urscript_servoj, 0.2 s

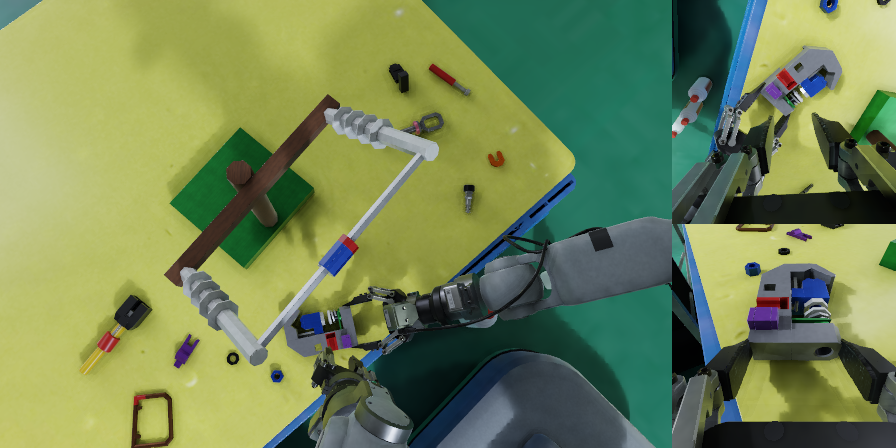R joints -22 48 -57 95 49 -3 2, 440 78 15, 43 75 -50, 87 -50 -1, 74. L joints -68 -65 124 -120 74 -24 9, 420 121 143, 27 -17 -95, 88 43 17, 34. Camera 463 91 957, 14 -13 -98, -67 -74 0
servoj([-0.3784, 0.8336, -0.9972, 1.6577, 0.8538, -0.0464, 0.0269]) # right
rq_move(67) # right
servoj([-1.1810, -1.1348, 2.1654, -2.0896, 1.2837, -0.4190, 0.1644]) # left
rq_move(168) # left

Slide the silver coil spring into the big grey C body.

servoj([-0.3775, 0.8336, -0.9974, 1.6582, 0.8537, -0.0488, 0.0269]) # right
rq_move(36) # right
rq_move(167) # left
